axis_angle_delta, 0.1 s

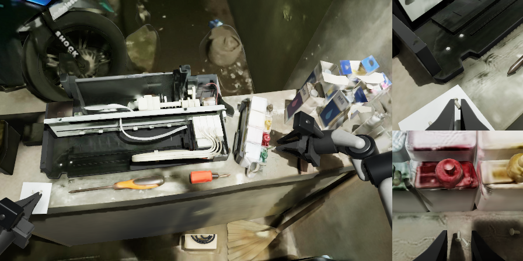R 511 -254 36, 25 71 -66, 95 -33 0, 17. L 404 337 32, 83 -41 -39, -53 -80 -29, 4. Camera 212 35 713, 46 -9 -88, -7 -100 7

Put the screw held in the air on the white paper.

right position: 0.0 0.1 -0.7; rotation: -0.86 0.35 0.37 0.1; gripper: 1.8
left position: -0.4 0.7 -0.7; rotation: 0.89 0.24 -0.38 0.8; gripper: 0.1
